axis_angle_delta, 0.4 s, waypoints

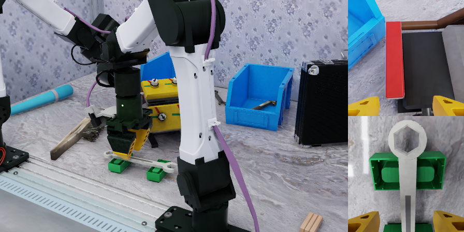R 125 -37 52, -2 -1 -100, 99 14 -2, 47. L 383 132 98, 49 -53 -69, -71 -70 4, 45. Camera -575 -594 513, 78 49 -39, 53 -85 -1

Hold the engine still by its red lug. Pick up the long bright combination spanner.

right position: 0.1 0.3 -1.8; rotation: 0.91 -0.41 -0.01 1.8; gripper: 4.6
left position: 3.0 -1.6 -1.0; rotation: -0.12 -0.78 0.61 4.1; gripper: 4.5
